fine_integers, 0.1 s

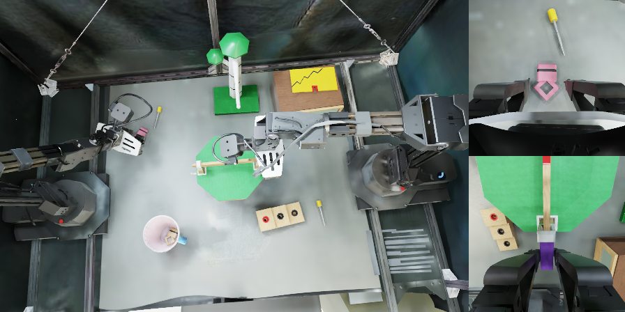R 44 -112 200, -1 -3 -100, 100 -1 0, 15. L 210 285 30, 46 -33 -82, -53 -85 4, 43. Camera -184 -12 1019, 28 -1 -96, -9 -100 -1
4397,-11174,20048,22163,22008,-392,1548,20951,28535,2976,27189,-7655,8305,4316

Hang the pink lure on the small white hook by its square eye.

4409,-11177,20049,22150,22004,-404,0,21405,28234,3355,27011,-7885,8635,4424
